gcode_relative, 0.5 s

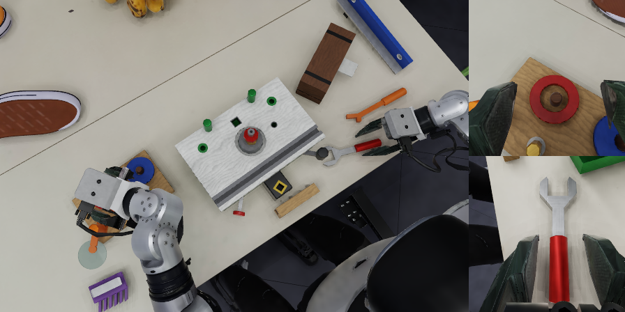R 181 -212 28, 28 72 -63, 93 -36 0, 37. L 395 254 78, 67 45 -60, 56 -83 1, 65. Camera 164 128 771, 20 -15 -97, -59 -81 1

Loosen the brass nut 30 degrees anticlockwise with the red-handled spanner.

T1 G91 G1 X0.5 Y0.3 Z-10.8 A-0.2 B0.0 C0.0 S37.5
T2 G91 G1 X0.0 Y0.0 Z0.0 A0.0 B0.0 C0.0 S65.1
